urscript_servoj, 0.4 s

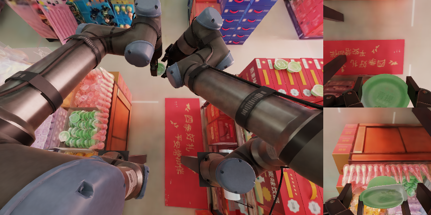R joints -59 -96 -117 -40 115 124, 469 5 436, -1 50 -87, -100 -1 1, 87. L joints -100 -95 -108 -67 90 -101, 469 43 436, 0 0 -100, 100 1 0, 62. Camera 74 -6 1017, 32 2 -95, 2 -100 -2
servoj([-1.0252, -1.6836, -2.0426, -0.7025, 2.0131, 2.1613]) # right
rq_move(1) # right
servoj([-1.7439, -1.6620, -1.8841, -1.1694, 1.5753, -1.7650]) # left
rq_move(75) # left

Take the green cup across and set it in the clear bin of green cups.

servoj([-1.0292, -1.6435, -2.0012, -0.7828, 2.0143, 2.1571]) # right
rq_move(0) # right
servoj([-1.7438, -1.6470, -1.8570, -1.2093, 1.5756, -1.7648]) # left
rq_move(121) # left
